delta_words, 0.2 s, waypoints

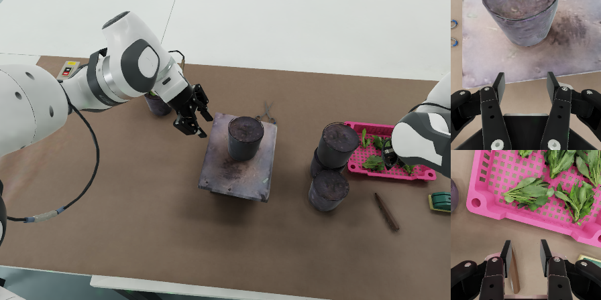R 456 755 447, 2 100 6, 99 -3 16, 36. L -59 695 531, 48 87 -14, -28 0 -96, 55. Camera 864, -1 84 55, 100 1 0

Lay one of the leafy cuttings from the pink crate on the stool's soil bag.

R left 9 down 7 away 42 ccw 1 tipleft 2 L near 1 tipaway 0 open 1
